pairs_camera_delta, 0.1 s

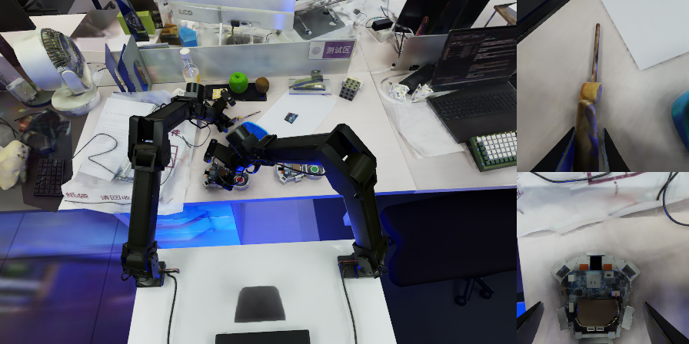R -123 -2 913, -62 26 74, 26 -82 51, 87. L -109 -195 1076, 64 7 76, 50 72 -48, 20. Camera 830, -2 -52 -85

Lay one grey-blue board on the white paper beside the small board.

R: position x=-7 y=-9 z=-9 rotation rx=+0.9 ry=-2.1 rz=+0.8 grip=+1 | L: position x=-1 y=-4 z=+4 rotation rx=+1.1 ry=-0.6 rz=-0.4 grip=-20
